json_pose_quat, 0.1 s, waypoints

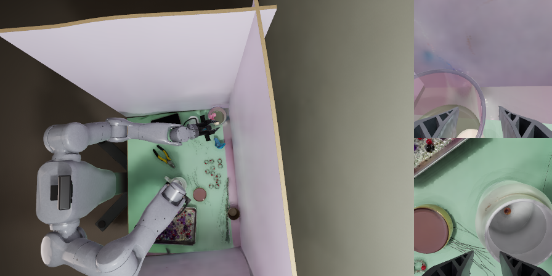R 386 -50 162, 0 1 -100, -76 64 0, 18. L 596 296 56, 80 28 -53, 20 -96 -21, 29. Camera 536 47 1418, 0 13 -99, 100 -5 -1
{"right": {"position": [0.386, -0.050, 0.162], "rotation": [0.001, -0.422, 0.907, 0.003], "gripper": 0.018}, "left": {"position": [0.596, 0.296, 0.056], "rotation": [0.140, -0.873, -0.041, -0.465], "gripper": 0.029}}

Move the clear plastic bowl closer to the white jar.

{"right": {"position": [0.386, -0.049, 0.162], "rotation": [-0.002, -0.422, 0.907, 0.000]}, "left": {"position": [0.613, 0.299, 0.047], "rotation": [0.138, -0.873, -0.042, -0.465], "gripper": 0.026}}
